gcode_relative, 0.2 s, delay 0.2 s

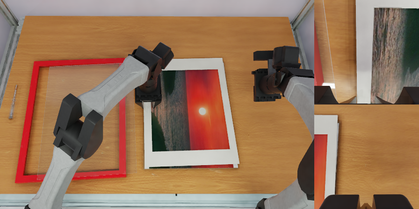R 379 -340 61, 41 2 -91, 4 -100 -1, 0. L 368 22 26, 11 1 -99, 4 -100 -1, 34. Camera 18 5 843, 40 -1 -92, 0 -100 2

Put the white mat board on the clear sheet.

T1 G91 G1 X0.0 Y0.0 Z0.0 A0.0 B0.0 C0.0 S2.0
T2 G91 G1 X-0.1 Y-0.5 Z-0.3 A0.0 B0.0 C0.0 S35.1
